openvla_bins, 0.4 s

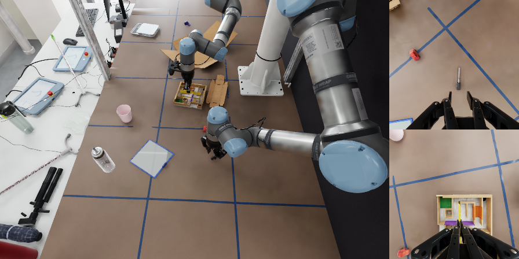R -37 -230 1326, 1 59 81, 20 -79 58, 4. L 88 122 1092, 1 57 82, 73 56 -39, 43. Camera 1020, -1 -57 -82

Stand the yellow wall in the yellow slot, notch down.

128 130 131 128 128 128 0 128 128 128 128 128 128 126
